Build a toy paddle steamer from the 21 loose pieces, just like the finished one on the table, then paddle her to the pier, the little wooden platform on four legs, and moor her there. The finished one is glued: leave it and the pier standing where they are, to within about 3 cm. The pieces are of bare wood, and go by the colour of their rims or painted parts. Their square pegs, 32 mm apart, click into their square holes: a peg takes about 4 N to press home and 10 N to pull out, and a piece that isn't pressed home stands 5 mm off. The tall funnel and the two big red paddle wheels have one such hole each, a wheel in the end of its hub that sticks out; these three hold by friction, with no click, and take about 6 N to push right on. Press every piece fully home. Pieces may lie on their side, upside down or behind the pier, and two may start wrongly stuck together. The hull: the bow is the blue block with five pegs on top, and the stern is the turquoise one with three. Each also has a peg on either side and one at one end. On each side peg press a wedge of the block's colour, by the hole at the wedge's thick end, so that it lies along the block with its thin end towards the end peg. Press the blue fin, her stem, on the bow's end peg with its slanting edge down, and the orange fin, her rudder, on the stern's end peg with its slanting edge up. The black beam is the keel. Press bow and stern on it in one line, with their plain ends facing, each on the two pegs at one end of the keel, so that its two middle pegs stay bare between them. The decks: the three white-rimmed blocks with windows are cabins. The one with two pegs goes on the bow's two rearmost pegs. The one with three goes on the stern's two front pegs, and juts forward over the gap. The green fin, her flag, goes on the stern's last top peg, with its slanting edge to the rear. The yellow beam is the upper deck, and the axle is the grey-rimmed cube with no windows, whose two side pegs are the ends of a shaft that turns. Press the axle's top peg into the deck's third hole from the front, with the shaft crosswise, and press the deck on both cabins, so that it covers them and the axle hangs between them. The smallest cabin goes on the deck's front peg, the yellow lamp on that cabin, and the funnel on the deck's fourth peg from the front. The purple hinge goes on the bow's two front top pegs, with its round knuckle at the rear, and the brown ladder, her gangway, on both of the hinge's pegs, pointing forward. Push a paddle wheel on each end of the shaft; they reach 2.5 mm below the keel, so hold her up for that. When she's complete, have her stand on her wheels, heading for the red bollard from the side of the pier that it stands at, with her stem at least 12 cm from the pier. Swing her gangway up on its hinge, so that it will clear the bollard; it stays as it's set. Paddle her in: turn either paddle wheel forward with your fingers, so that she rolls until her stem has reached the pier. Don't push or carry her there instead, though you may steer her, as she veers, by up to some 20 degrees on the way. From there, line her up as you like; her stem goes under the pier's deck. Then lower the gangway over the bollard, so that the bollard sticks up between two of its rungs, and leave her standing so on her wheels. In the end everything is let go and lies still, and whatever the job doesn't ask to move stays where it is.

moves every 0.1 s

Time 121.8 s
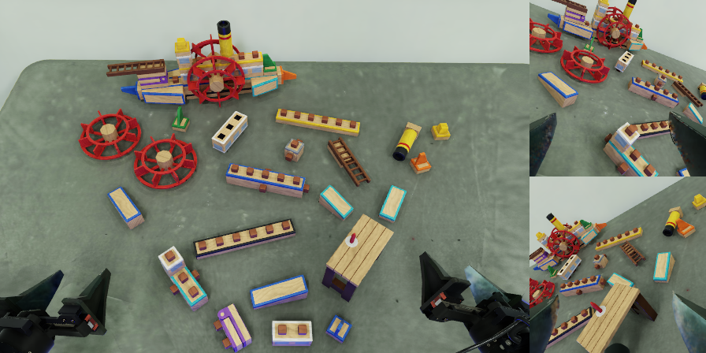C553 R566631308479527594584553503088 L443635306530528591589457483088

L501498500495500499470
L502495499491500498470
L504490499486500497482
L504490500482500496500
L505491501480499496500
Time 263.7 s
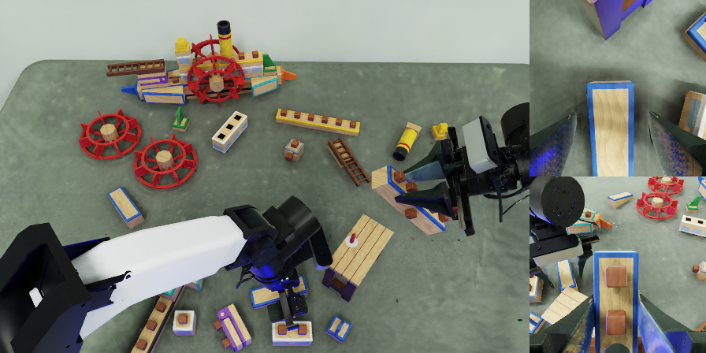C553 R553628335415551512514500599031 L516676313525597504520499402057

hold
hold
L500500500500499500460
L500500500500499500460
L500500500500499500460
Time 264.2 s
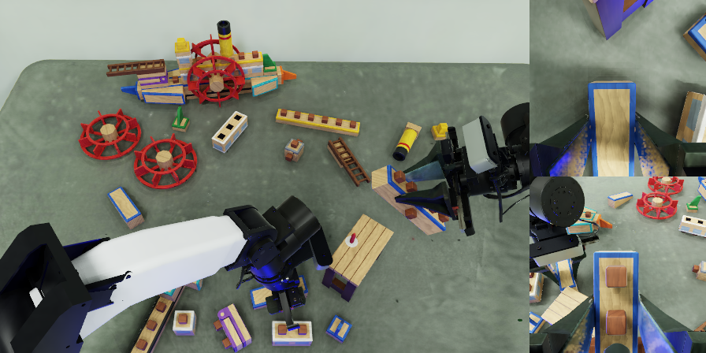C553 R553628335415551512514500599031 L516676313525597505521499402031

L500500500500499500470
L500500500500499500470
L500500500500500500470
hold
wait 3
R501501501497503500490 L501487500
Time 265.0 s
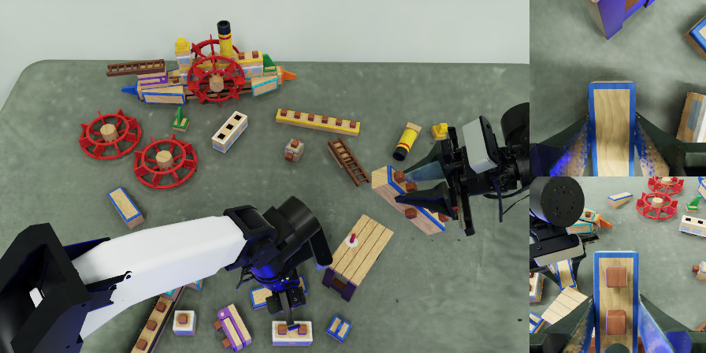C553 R553628335415551512515500599031 L516675313525597505522499402031

R502502502493506501490 L501473501
R504504502489510501490 L499462504501495499490
R505506503487512502490 L496459507501490498490
R504505503490509501490 L495470507501491499490
R504505504489510502490 L493482511501487498490
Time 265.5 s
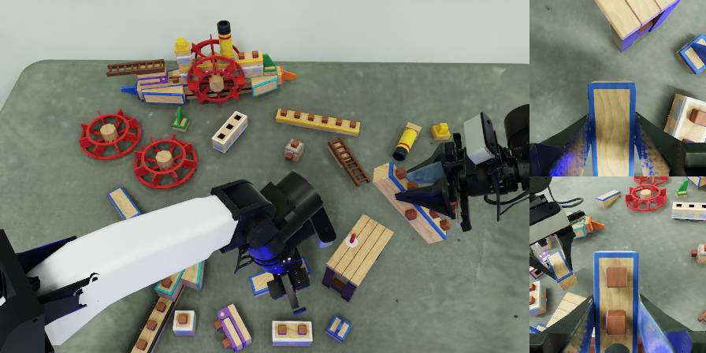C553 R554629336416551516526513596031 L516662316526596508529500404031

R505506503486512503490 L492488514501481497490
R506506504484514503490 L498487516502478494490
R506505504484514504490 L505485517503477493490
R506505505484515504490 L512483515503478491490
R506506505484515504490 L517480513503478490490
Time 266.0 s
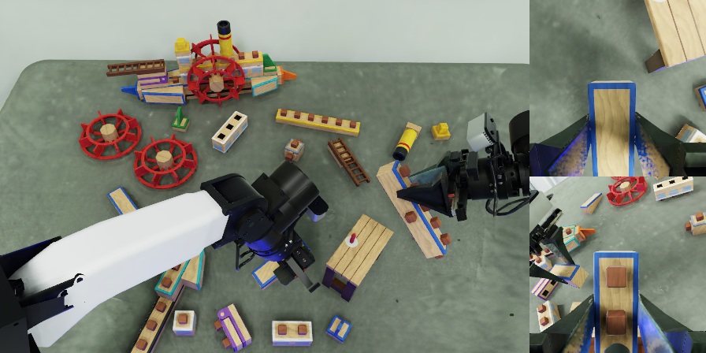C553 R556631337417551522545539581031 L516657322530593519559498419031

R506505505485514504490 L521477511503479489490
R507505504485514504490 L523475510503479488490
R507505504484514505490 L524475509502479488490
R506505504484514505490 L524476508502479487490
R506505505485514505490 L525476507501480486490
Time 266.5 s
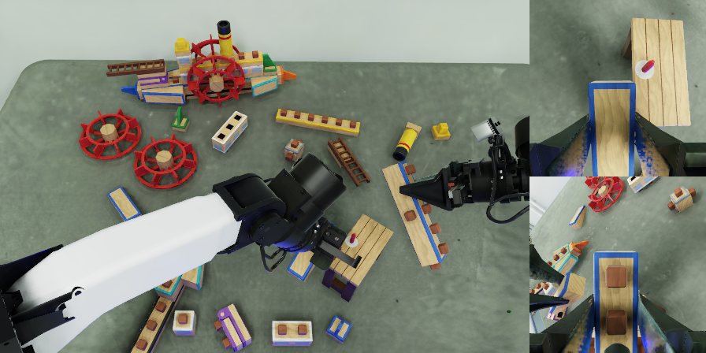C553 R558633339418551526555558560031 L526648324538587531578488438031

R506505505485515505490 L526476506500480486490
R507505505486514505490 L526474504500480485490
R506504504487513505490 L525475503499481485490
R506504503490511504490 L525474502499482484490
R505503503492509504490 L525474502499482483490
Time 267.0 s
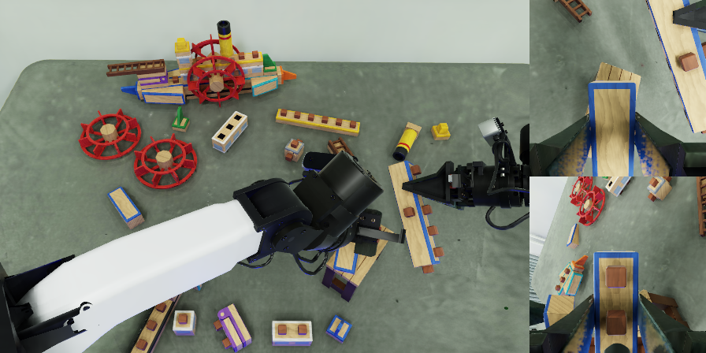C553 R560635340420550532559574533031 L540636324547578541587466464031

R504502503496505502490 L523476501498483484490
R502501502 L522478501498485485490
R502501502 L518481501498486487490
R502501501 L517483501498488487490
R502501501 L516486502498489489490
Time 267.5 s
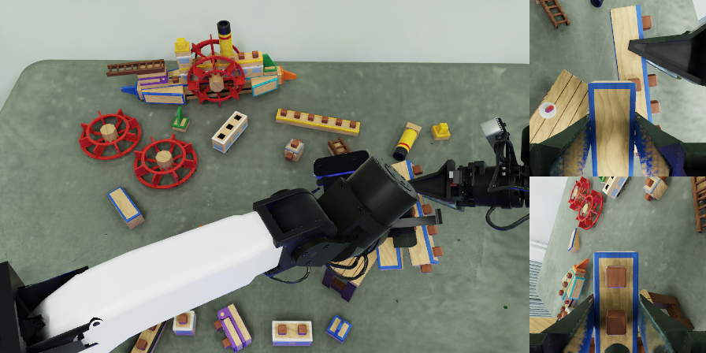C553 R561635340420550533559576529031 L550628322554570547583447483031

R502501502 L515488503498491490490
R501501501 L509492503500493494490
L507497505501495496490
L507500506501497497490
L505501506501498498490
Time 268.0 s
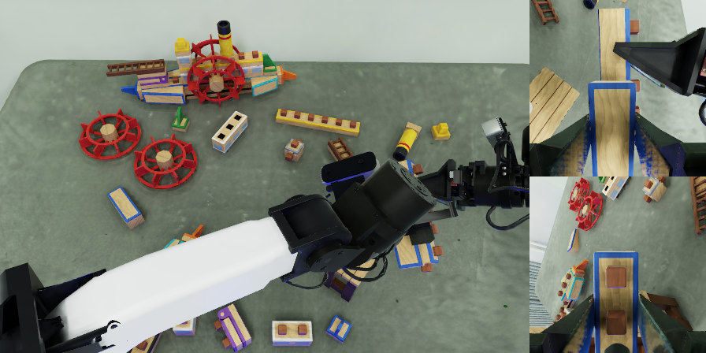C553 R561635340420550533559575529031 L554628322556567549580441490031

L504501506
L505501506
L505501506
L504501506
L504501506
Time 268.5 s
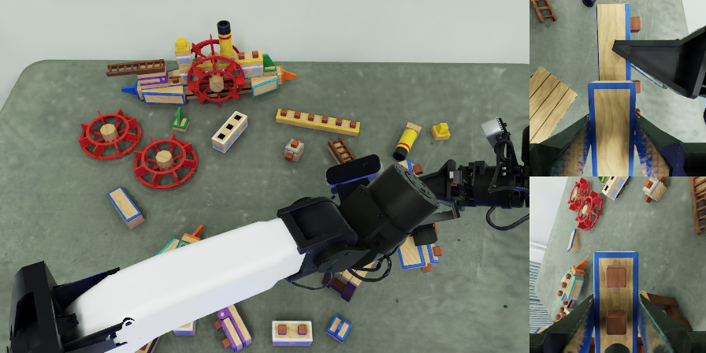C553 R561635340420550533559575529031 L556630323556567550580441490031

L503500505
L501498505
L500496504
L500496504
L500496504
L500496504
L500497504
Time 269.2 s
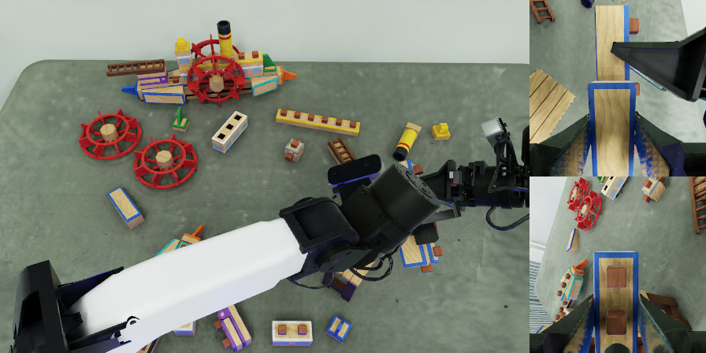C553 R561635340420550533559575529031 L556630324556566550580440490031

L500498503
hold
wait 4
L501502501
L503504502499499500490
L503505502
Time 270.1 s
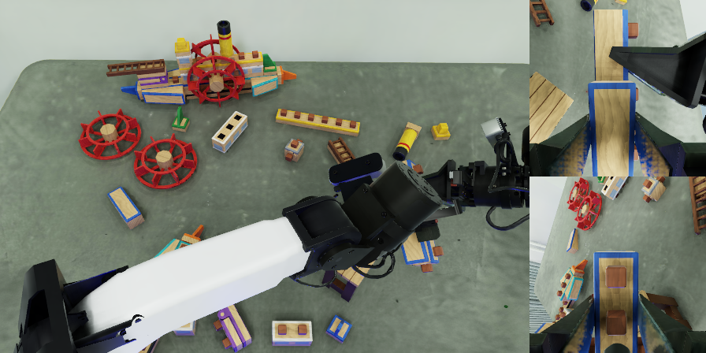C553 R561635340420550533559575529031 L557630325556566551579440490031

L502505501
L502504501
L503503501
L503503501
L503504502
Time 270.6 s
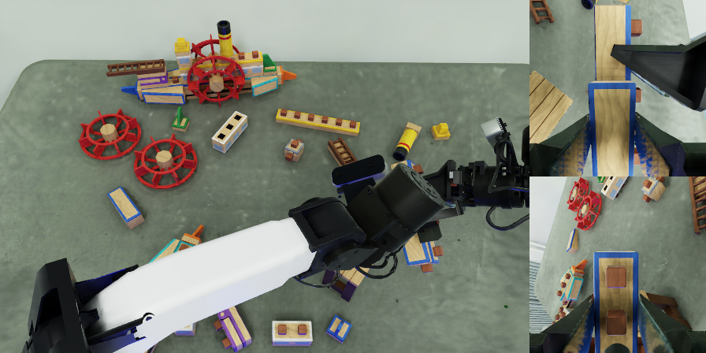C553 R561635340420550534559575529031 L558632326555566551580440491031

L502503501
hold
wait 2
R498497499500499501490 L502507499498501500490
R496494498500499503490 L504514499497502501490
R494492497500499504490 L504516498498502502490
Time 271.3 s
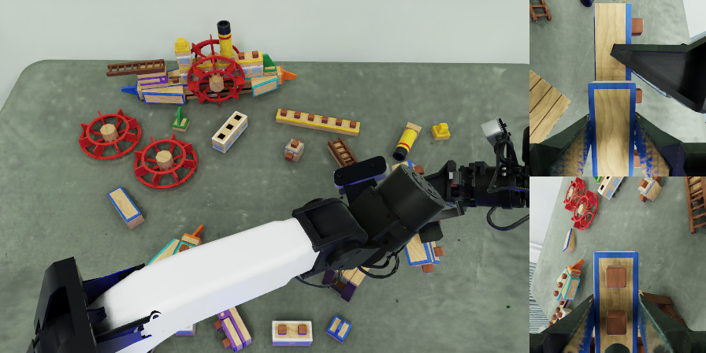C553 R562636341421552534561574529031 L559633326556566550579440491031

R491489497500498506490 L502516496499502504490
R489487496500498507490 L500515496497503505490
R489487496500497508490 L500515495495503505490
R489487496500497508490 L499515495496503504490
R489487496501497507490 L499515495497502503490
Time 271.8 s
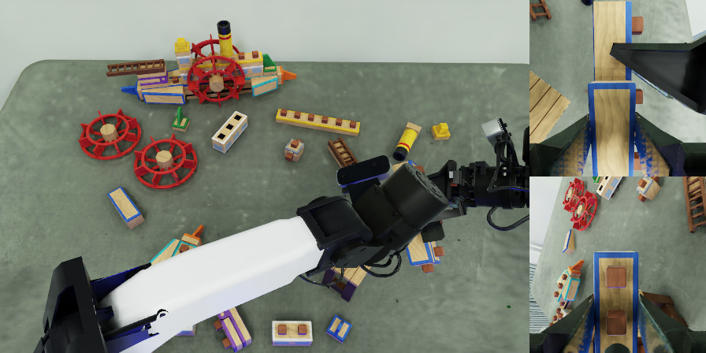C553 R562636340421552534561574527031 L560634326555567550580441491031

R489487496501497507490 L499515495498502502490
R489487496501497507490 L498514495498502503490
R489487496501497507490 L498514495497502503490
R489487496501497507490 L498514495497502503490
R492491497501497506490 L498508497498501502490
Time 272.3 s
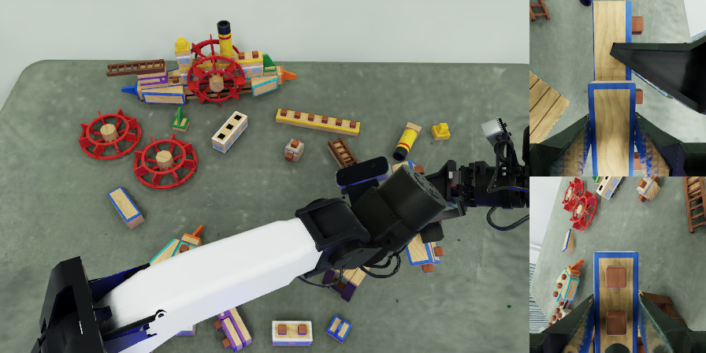C553 R562636340421552534561574528031 L560634326556566550580440491031

R495494498501498504490 L498503498
R497497499500499503490 L498501499499501501490
R499500500 L499500499500500500490
R501502501501500500490 L500498500
R502504502501500499490 L499496501501500499490
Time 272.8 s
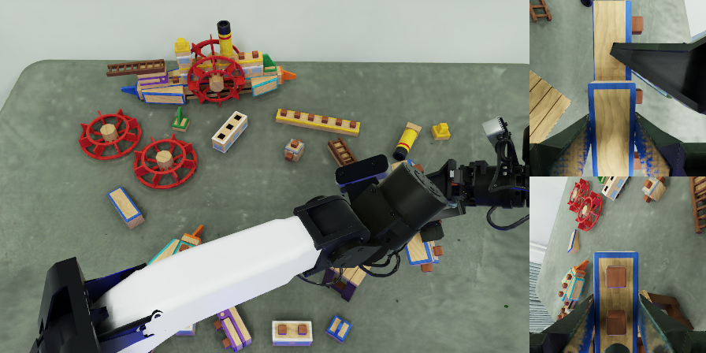C553 R561635340420550534559576529031 L559633326555567550580441491031

R503505502 L500497501
R502504502 L501501500
R502503501 L502503500
R502503501 L502503500
R502504501 L502502500
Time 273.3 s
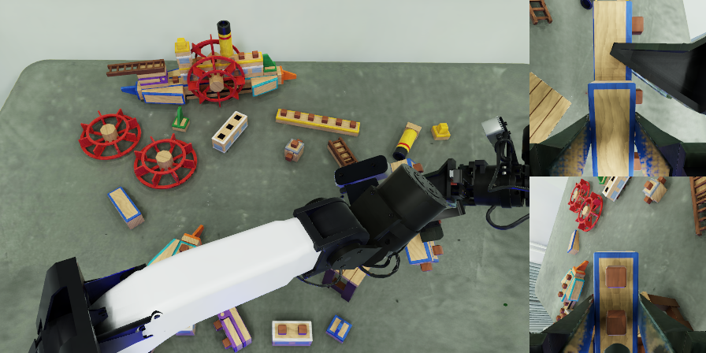C553 R561634340420550534559575529031 L559633326555566551580440491031

R502504500 L502502500
R502503500 L501502499
R502503500 L501502499
R502503500 L501502499
R501503500
R501502500
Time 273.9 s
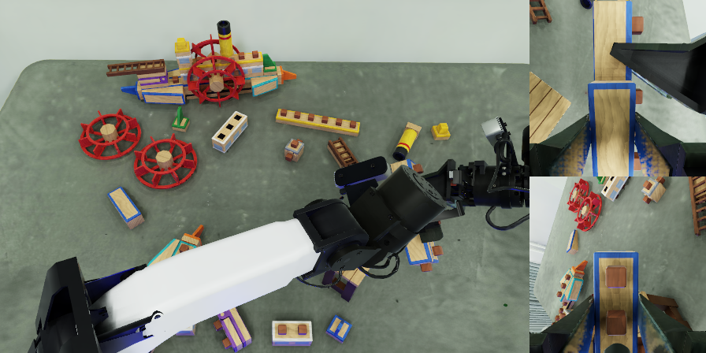C553 R561635340420550534559575529031 L559633326555566551580440491031

R501502500
hold
hold
L501499500499501501516
L501499500499501501516
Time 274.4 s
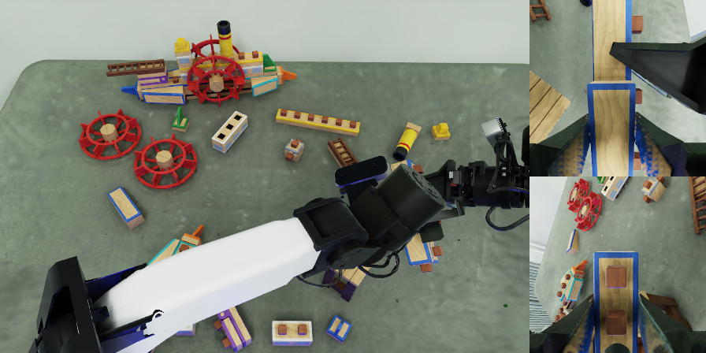C553 R560634340419549533558576530031 L560634326556566549579440491038

L500500500500500500513
R507506504500501497490 L498497501
R507506504500501497490 L498495502
R506505503500501497490 L499493502
R503502502 L499494501
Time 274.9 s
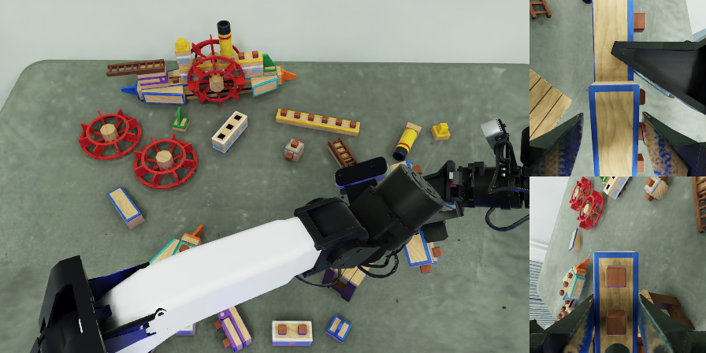C553 R561635340420549533558576529031 L560635326556567549580440491045

R502501502 L495490495
L490485490
L484483483500501502500
L480486478499502505500
R502501497496504499490 L479499474498506511500
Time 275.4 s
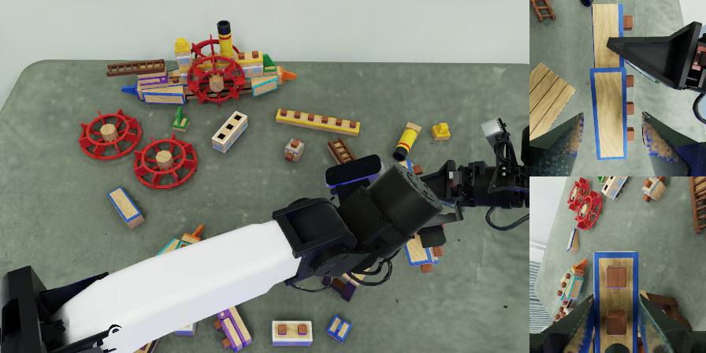C553 R561635340420550533559575529031 L555627321556567549580441489045

R504502493493507499490 L479512472498509516500
R506504489489511499490 L480522472498512519486
R507506487486514500490 L481523473498513520486
R508507486485517500490 L482521474498514519492
R509507486485518500490 L483520475497514518500
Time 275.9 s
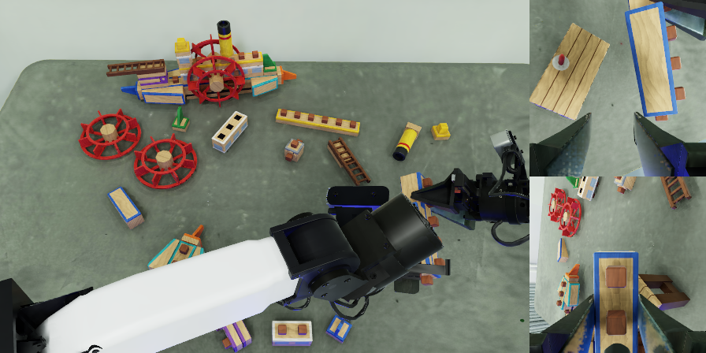C553 R564637335428558539564577503031 L545634307542582538590466474033

R509508487485518500490 L483519476497514517500
R510509487486518500490 L482519476497514518500
R510509487486519501490 L482519478497514517500
R510509487487519501490 L483519479496513516500
R510509488488520501490 L484517482496511514500
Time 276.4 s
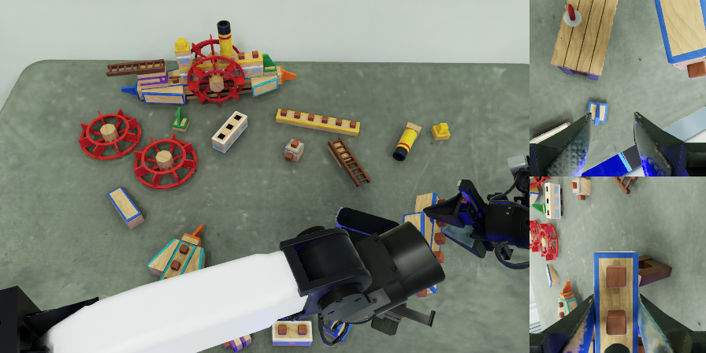C553 R568641328440566545559575470031 L538640298528592528589486456033

R510509488489520501490 L485516483496511513500
R511509488489520502490 L487514486496509511500
R511509488490521502490 L488513487497508510500
R511510488490521502490 L490513490497507509500
R512509489491521503490 L492514492497506507500
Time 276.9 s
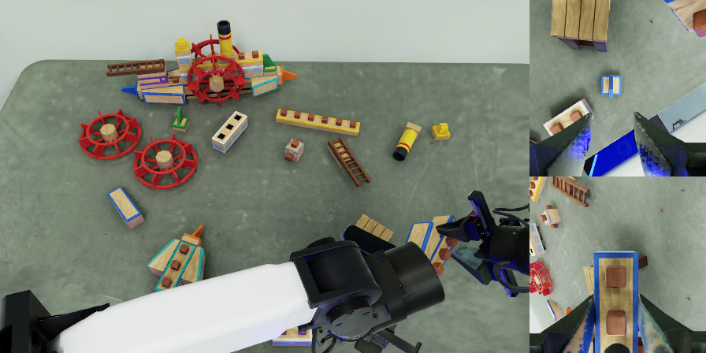C553 R573644322452572551543569442031 L533644293518596522584497445033

R512510489492522503490 L495515496497503505500
R512510489493522503490 L498514498498501503500
R512510490493522503490 L499514500
R513510490494522503490 L500513501
R513510490495522503490 L500509501
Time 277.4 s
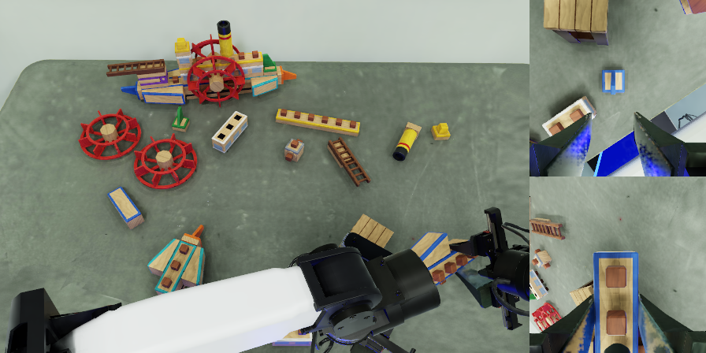C553 R577649316466576556518564425031 L532649292516596521583499444033

R514510490495523503490 L499506500
R514510490496523504490 L498505499
R514510490496523504490 L498505499
R514510490497523504490 L498504499
R514510491498523504490 L499504499
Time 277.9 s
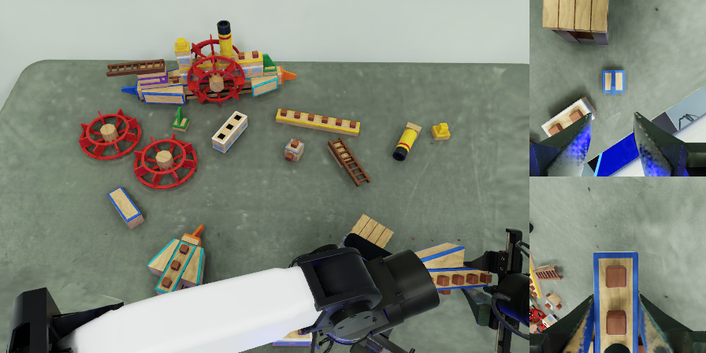C553 R582653311481577560487559420031 L532649292516597521583499444033

R514510492499522504490 L499504499
R513509493499520504490 L499503499
R509505496500513502490
R508504496500512501490
R509504496501512501490
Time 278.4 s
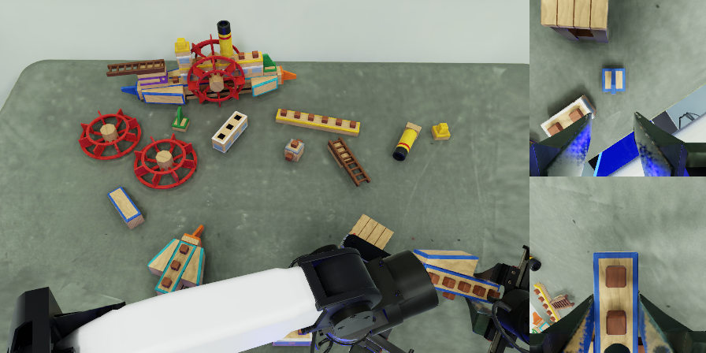C553 R586657308491578562466556425031 L532650292515597520583499444033

R508504497500510501490
R508504497501510501490
R508504497501510501490
R507503497501509501490
R507502498501509501490
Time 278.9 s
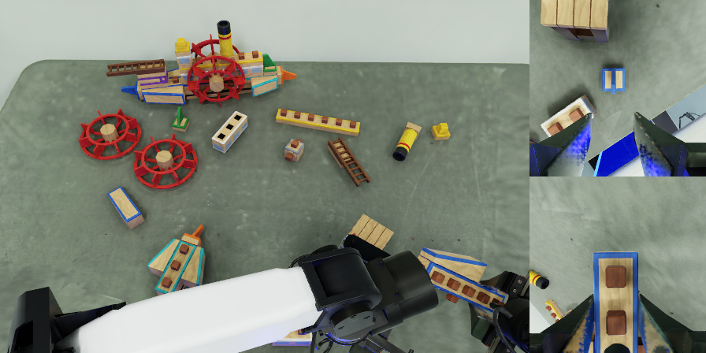C553 R588658306496577563455555430031 L532650292515597520583499444033

R508503497501509501490
R507503498501507500490
R504501500501504499490
R503499501
R503500501
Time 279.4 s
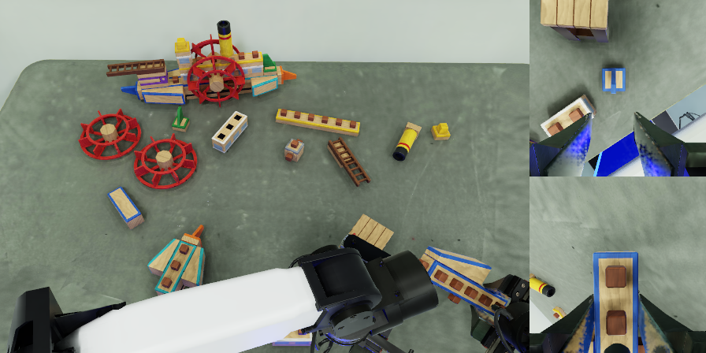C553 R589659306498577564450555433031 L532650292515597520583499444033

R503500500
R503500500
R502500500
hold
hold
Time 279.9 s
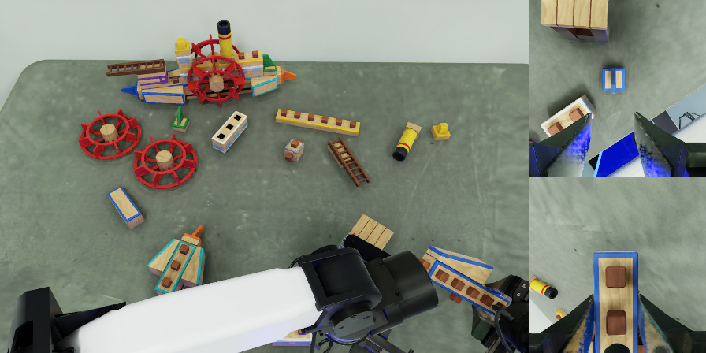C553 R590659306500577564450556434031 L532650292515597520583499444033

hold
hold
L501510503
L503520505
L505525507
L506525507
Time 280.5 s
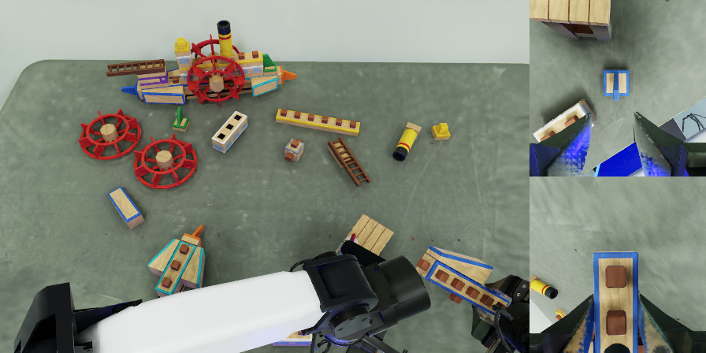C553 R590659306500576564450556434031 L532658294513597520583500444033

L507522507
L507520506
L506517505
L505515505
L504509504
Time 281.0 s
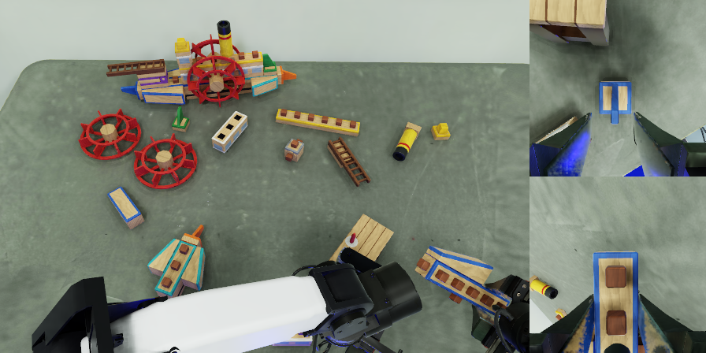C553 R590659306500576564450556434031 L534667296514597520583500444033

L503507503
L503507503
L503507502
L502507502
L503506502
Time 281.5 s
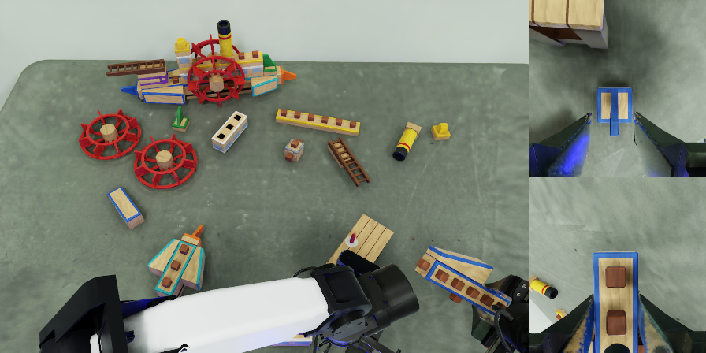C553 R590659306500576564450556434031 L535670297514597520583499444033

L503506502
L502506502
L502506502
L502504502
L502502501
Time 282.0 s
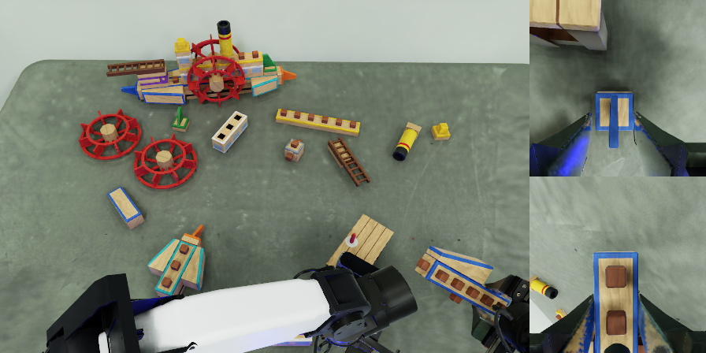C553 R590659306500576564450556434031 L535673297514597520583499444033

hold
hold
L501500501501501499468
L501500501501501499468
L500499501500500499482
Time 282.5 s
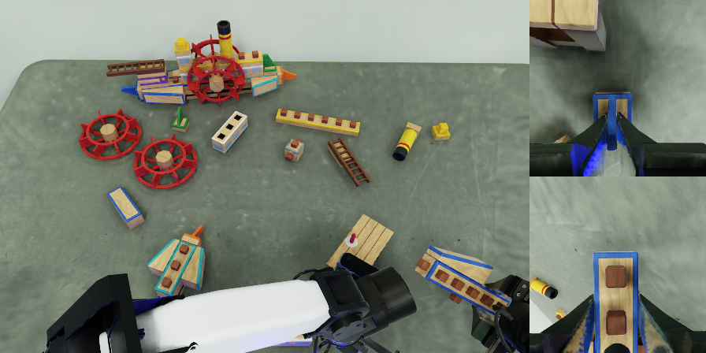C553 R590659306500576564450556434031 L535674297515597520583499444005

L501498501500500499496
L500498500500500500495
L501498500500500500495
L500498500
hold
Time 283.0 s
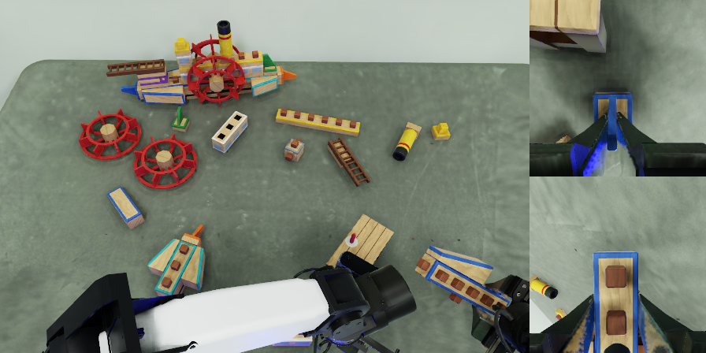C553 R590659306500576564450556434031 L535673298515597520583499444005

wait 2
L501487500
L502474500
L503464499498496496495
L501461497496491493495
L502469496493487491495
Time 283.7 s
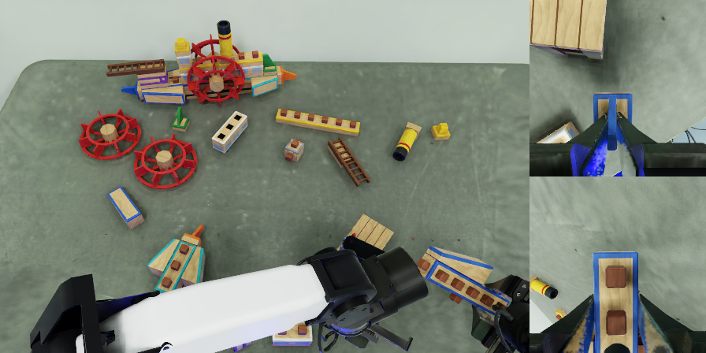C553 R590659306500576564450556434031 L537661297519596519585494447005

L503477496491485489495
L504484496490484489495
L505485496490484488495
L506486496489484488495
L506485497489484488495
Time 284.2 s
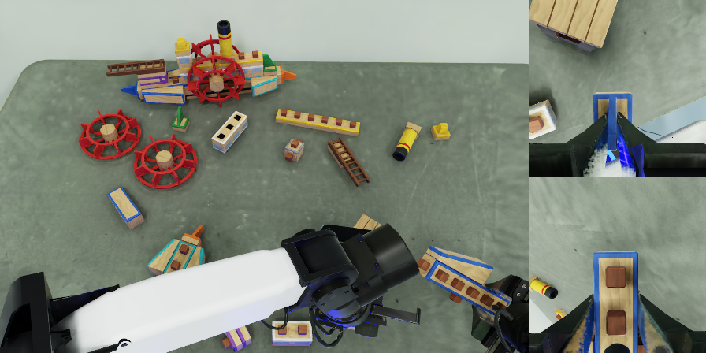C553 R590659306500576564450556434031 L539651295533594510592471473005

L507485497489484488495
L507486497488484488495
L507486499488484488495
L507486500487484489495
L507485502487485489495
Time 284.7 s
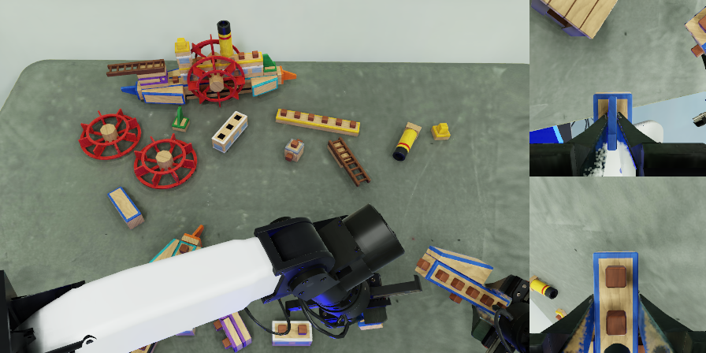C553 R590659306500576564450556434031 L541644294547588503588453502005

L507486503487485489495
L508486506487485489495
L509486508487485489495
L509487512486485489495
L510487515486486489495
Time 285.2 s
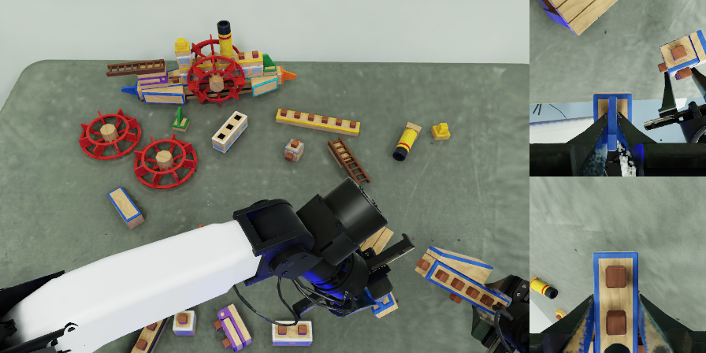C553 R590659306500576564450556434031 L544638298561579498576443532005

L510489521487486490495
L511491525487486491495
L511495526488487492495
L510497525489489492495
L510498521491490493495
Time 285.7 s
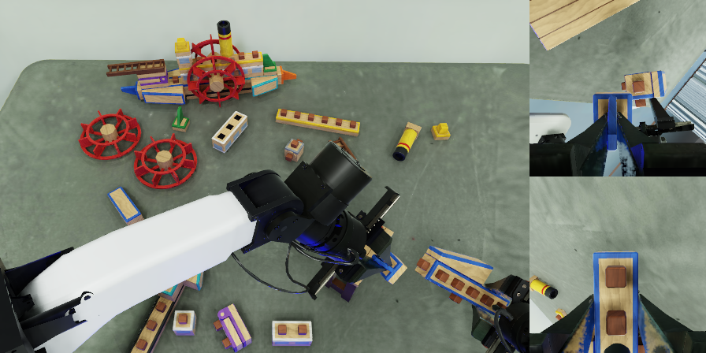C553 R590659306500576564450556434031 L548634309571571498559442556005

L511498519492491494495
L512501515494493495495
L512503513495495495495
L508503508496497497495
L508503503498499498495
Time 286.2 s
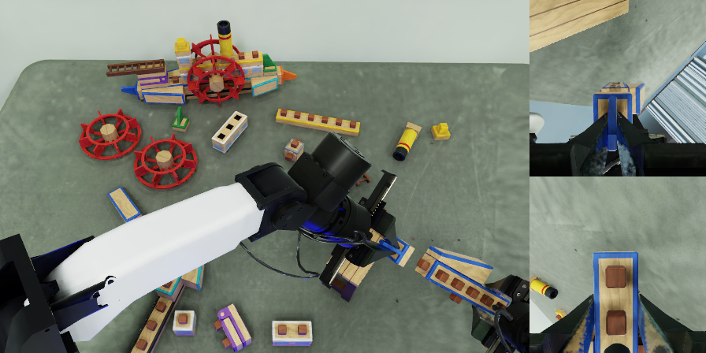C553 R590659306500576564450556434031 L552635314575566499551443565005

L509504501
L509505500
L508505500
L508505500
L507505500
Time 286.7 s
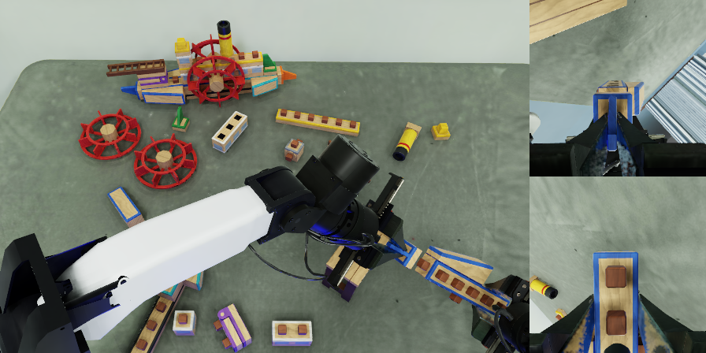C553 R590659306500576564450556434031 L555636313575566498551443565005

L507505500
L507505501
L506504501
L504504502
L502502502
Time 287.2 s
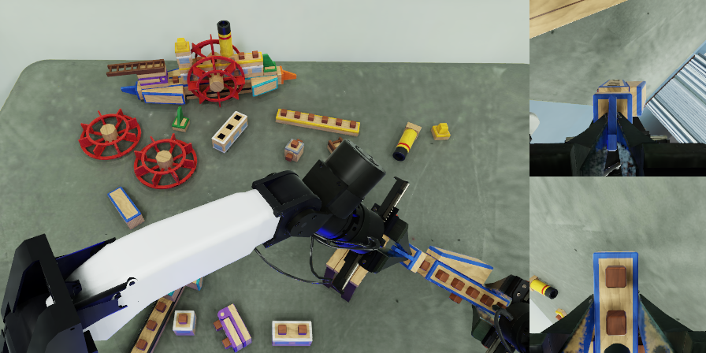C553 R590659306500576564450556434031 L557637313575566498551444565005

L502502502
L502502502
L502502502
L501502501
hold
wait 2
